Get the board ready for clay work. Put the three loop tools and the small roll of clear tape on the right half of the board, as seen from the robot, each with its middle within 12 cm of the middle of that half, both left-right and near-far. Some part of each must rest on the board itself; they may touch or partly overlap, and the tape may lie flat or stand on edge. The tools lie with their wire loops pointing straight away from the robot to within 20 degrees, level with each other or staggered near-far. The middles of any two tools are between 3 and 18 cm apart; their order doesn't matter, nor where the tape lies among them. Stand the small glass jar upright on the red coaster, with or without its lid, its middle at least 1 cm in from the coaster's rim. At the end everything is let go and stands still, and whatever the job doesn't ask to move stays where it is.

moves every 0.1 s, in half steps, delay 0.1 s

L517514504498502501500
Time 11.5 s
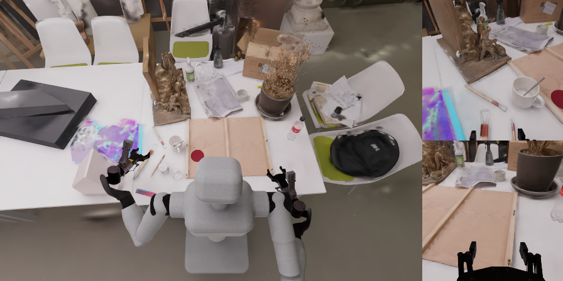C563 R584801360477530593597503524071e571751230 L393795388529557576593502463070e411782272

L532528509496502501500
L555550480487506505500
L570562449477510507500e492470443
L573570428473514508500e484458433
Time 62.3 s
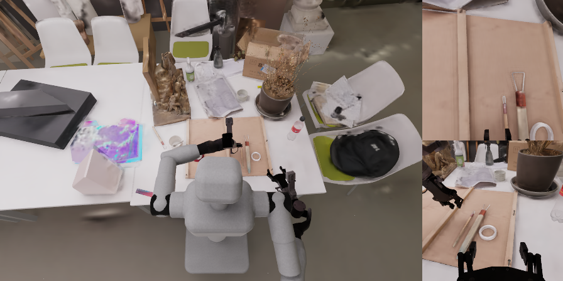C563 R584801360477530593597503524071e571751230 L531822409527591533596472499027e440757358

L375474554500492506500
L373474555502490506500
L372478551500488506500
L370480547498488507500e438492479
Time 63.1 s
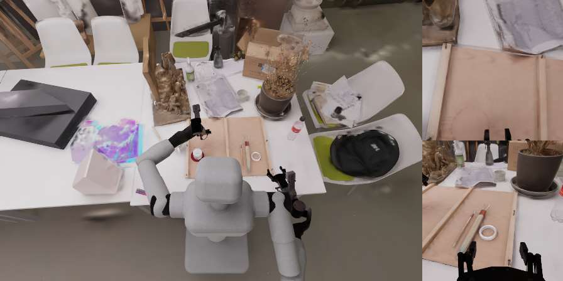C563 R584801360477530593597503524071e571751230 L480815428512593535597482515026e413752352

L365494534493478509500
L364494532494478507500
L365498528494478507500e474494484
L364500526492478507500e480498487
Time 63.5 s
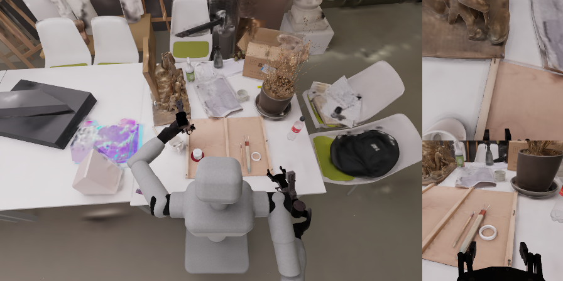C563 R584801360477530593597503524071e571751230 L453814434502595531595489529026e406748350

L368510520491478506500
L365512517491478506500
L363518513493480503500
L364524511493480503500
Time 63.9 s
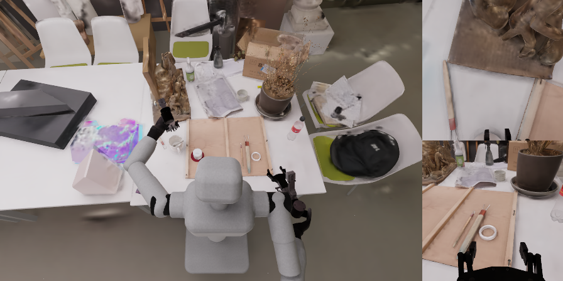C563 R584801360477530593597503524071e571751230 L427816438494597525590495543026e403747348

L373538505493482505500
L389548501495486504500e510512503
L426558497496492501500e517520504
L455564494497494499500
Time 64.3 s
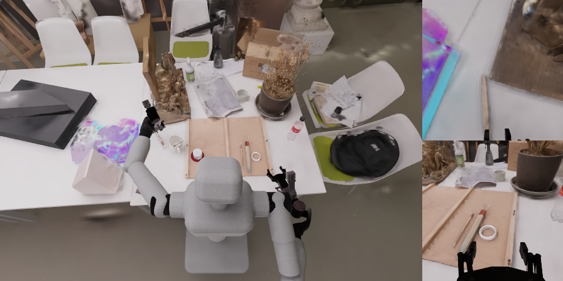C563 R584801360477530593597503524071e571751230 L403823440488597521586499552026e403747348

L481554495
L491542495
L501522497
L499508498
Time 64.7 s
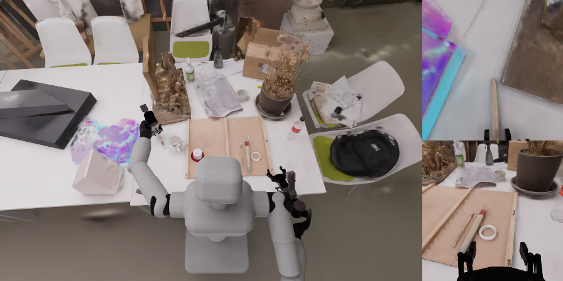C563 R584801360477530593597503524071e571751230 L399832439489597520585499553026e406749349

hold
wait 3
L501518497
L502532495500496500500
L502538493
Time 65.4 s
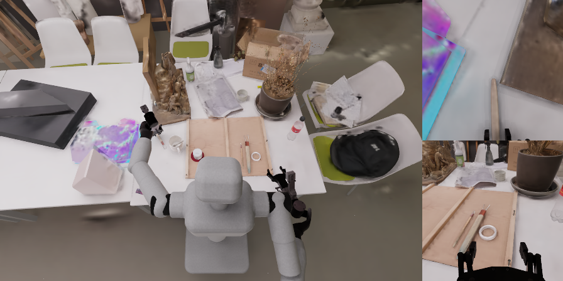C563 R584801360477530593597503524071e571751230 L399835439488597520584499554026e407750349

L500532496
L499522498
L499516498
L499510498500500500490
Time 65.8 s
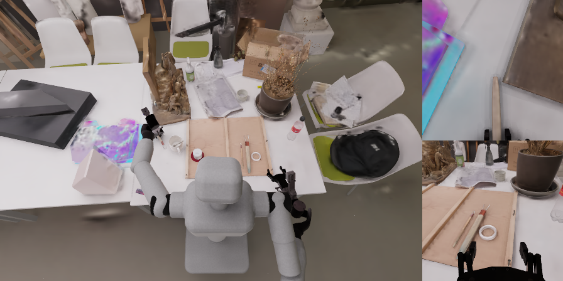C563 R584801360477530593597503524071e571751230 L399840439488597520584499555026e409751350

L500506500500500500490
L500502500500500500486
L500502500499500498491
L502502499499500498495
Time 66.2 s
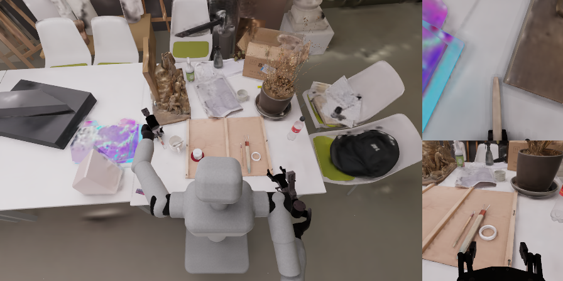C563 R584801360477530593597503524071e571751230 L399841439488597520584499555013e410752351

L499500498
hold
hold
L501490497500500500505
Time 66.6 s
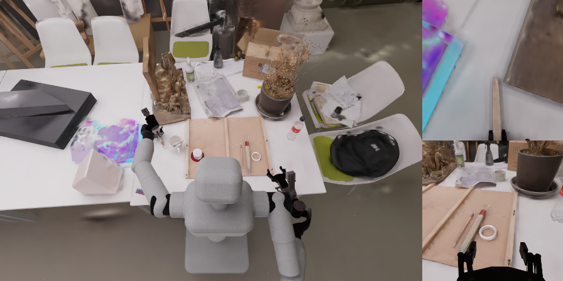C563 R584801360477530593597503524071e571751230 L399841439489597520584499555013e409752350

L502480495
L502484499
L501494502
hold
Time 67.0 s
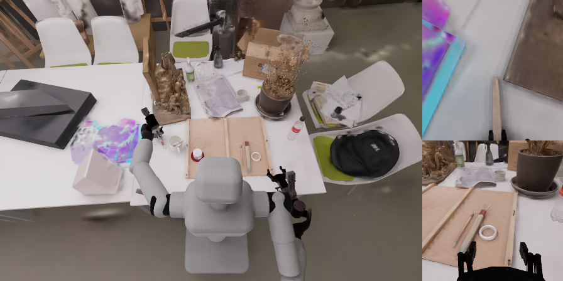C563 R584801360477530593597503524071e571751230 L399839438488597519584499554012e407751349

hold
L499498503
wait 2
L502478499500504500500
L506456498
L520430492501518502500
L535416486501530502500
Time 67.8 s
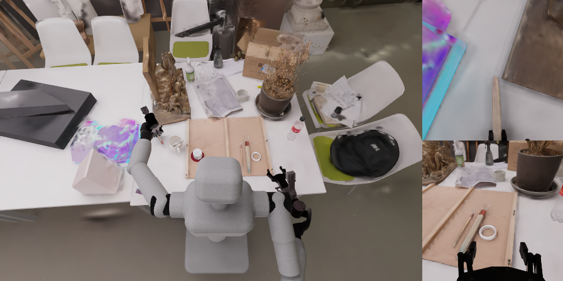C563 R584801360477530593597503524071e571751230 L400833437489597519586500552012e404750347

L553414477501542504500
L566418472502548506500
L577430467502554506500
L579442466502558506500
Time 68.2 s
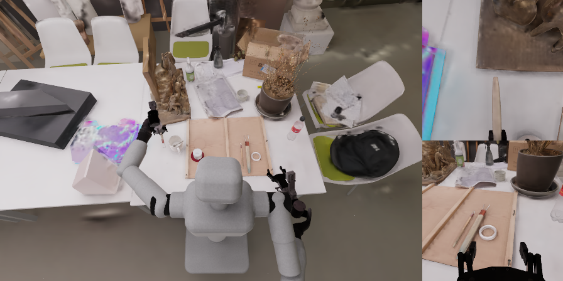C563 R584801360477530593597503524071e571751230 L411817432492597523597502525012e395746342

L581456466503562507500
L581462466505562507500e481470490
L583470465504564505500e481454495
L577472465505564507500
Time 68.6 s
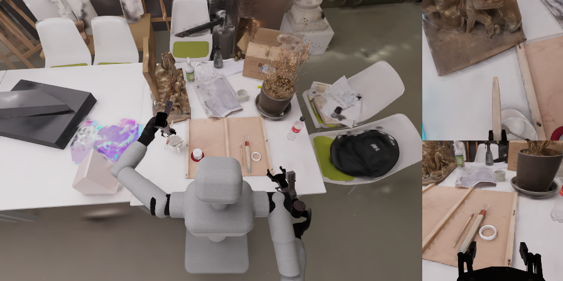C563 R584801360477530593597503524071e571751230 L428808425500596527598505481012e391741339

L577478467505564507500
L577480467505566507500e496440510
L575484468505568507500
L578486469507566506500
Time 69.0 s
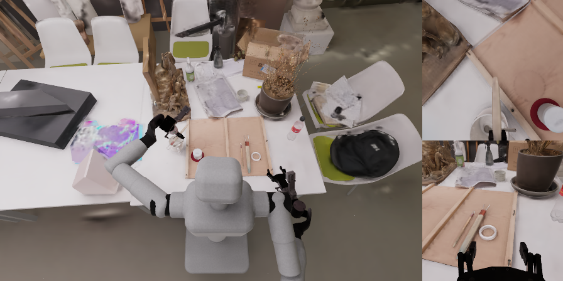C563 R584801360477530593597503524071e571751230 L444804419510595529579510439012e389730340

L580492468504566505500
L581496470503568503500
L577498472505568502500
L575500472506566504500
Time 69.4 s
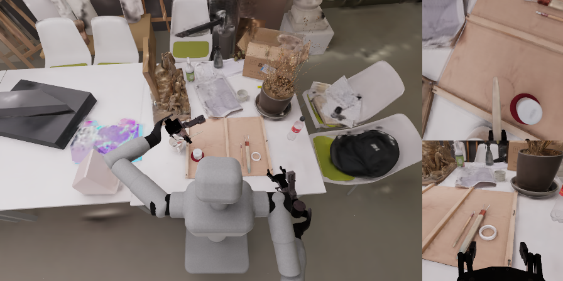C563 R584801360477530593597503524071e571751230 L461802413522594525541515410012e392722344

L578504473506566504500
L580506475505566502500
L577510476503566503500
L577512478503566503500
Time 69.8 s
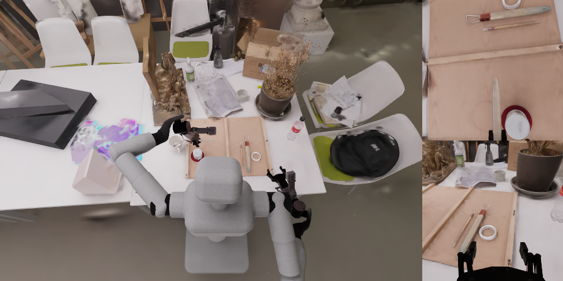C563 R584801360477530593597503524071e571751230 L478803408531594516494519402012e398717350

L578514480505564502500
L580518479505564502500e556516538
L582524478505564502500e563526540
L588526478504562500500
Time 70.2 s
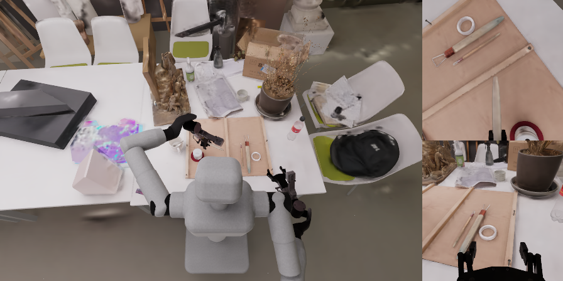C563 R584801360477530593597503524071e571751230 L493806403534594504449522417012e410717358

L587530481504560500500
L588534482504560500500
L588544482503558501500
L590550483504556500500e603554521
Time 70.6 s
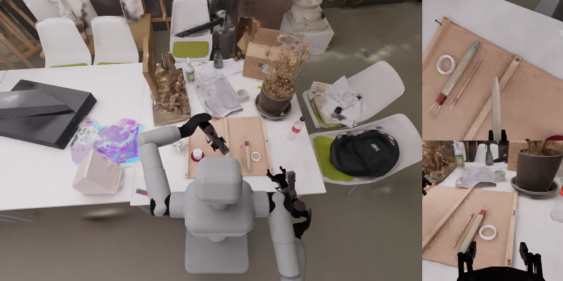C563 R584801360477530593597503524071e571751230 L511811399534594492418525448012e426722364

L587562487504552500500e606566512
L591568485501548497500
L574572490499538498500
L558576494500528500500
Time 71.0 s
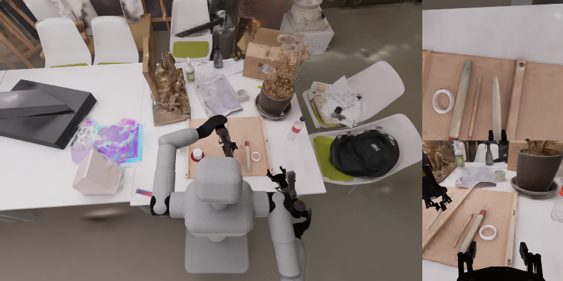C563 R584801360477530593597503524071e571751230 L529823396530594482405527482012e447733366

L530570499502518499500
L516558498500512500500e544560476
L501540502e520554479
L512526491497496497500
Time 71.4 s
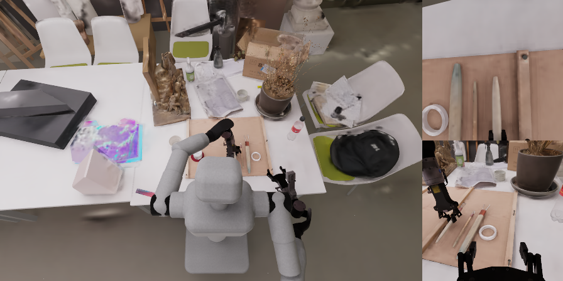C563 R584801360477530593597503524071e571751230 L533835397527594480404526496012e460743362

L507512495
L502504499
hold
hold
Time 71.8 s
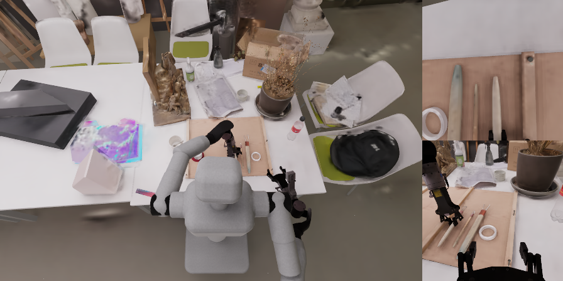C563 R584801360477530593597503524071e571751230 L535837396528594479404527494012e461747361

hold
L500502500500500500514
L500502500500500500512
L500500500500500500509
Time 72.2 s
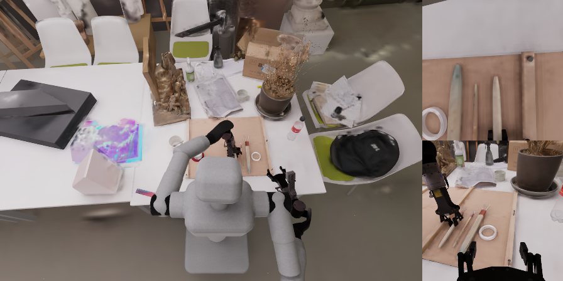C563 R584801360477530593597503524071e571751230 L534838396528594479404527494019e461747361

hold
hold
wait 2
L493476498
L483454496
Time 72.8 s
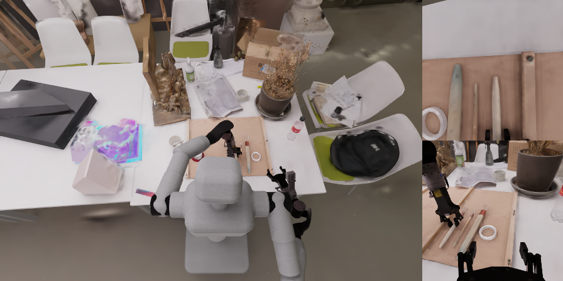C563 R584801360477530593597503524071e571751230 L534837396528594479404527494024e460746361

L467426492500500504540e435474520
L455412484499500509540e430462519
L454414477499500513536
L450426477501502519516
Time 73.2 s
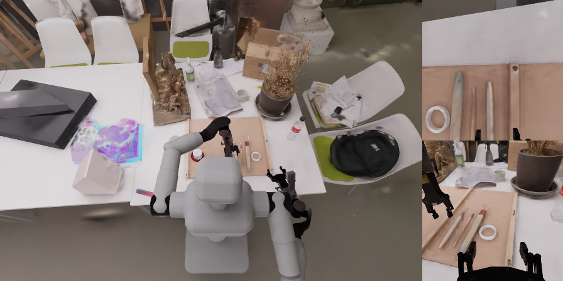C563 R584801360477530593597503524071e571751230 L527823393523595478403522493059e449741365

L461444477501502513506
L469458482500502506500e469444508
L481480490e483456507
L486494503
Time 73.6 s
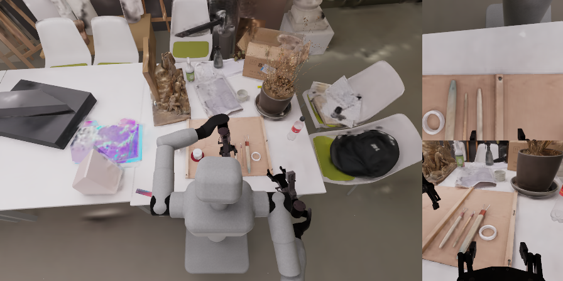C563 R584801360477530593597503524071e571751230 L520813388516596477401515494070e442733366

L494500500
hold
hold
hold
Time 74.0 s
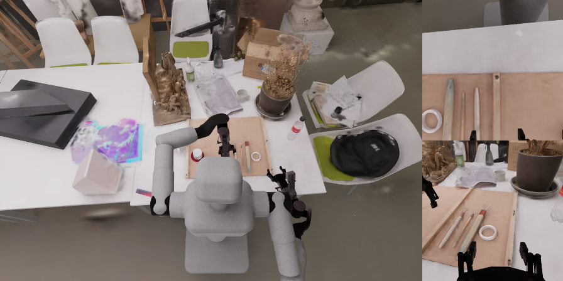C563 R584801360477530593597503524071e571751230 L519812389515596478401514494070e442730367

hold
hold
hold
hold
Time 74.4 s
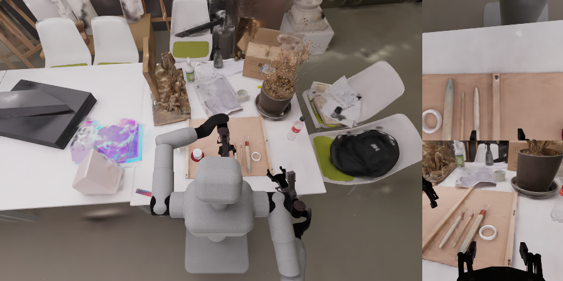C563 R584801360477530593597503524071e571751230 L519813388515596478401514494070e442730367

hold
hold
hold
hold
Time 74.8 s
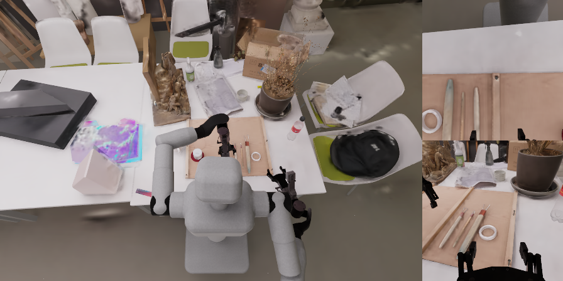C563 R584801360477530593597503524071e571751230 L519813388515596478401514494070e442730367

hold
hold
hold
hold
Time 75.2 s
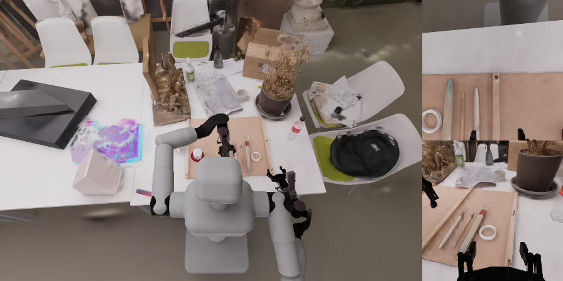C563 R584801360477530593597503524071e571751230 L519813388515596478401514494070e442730367

done
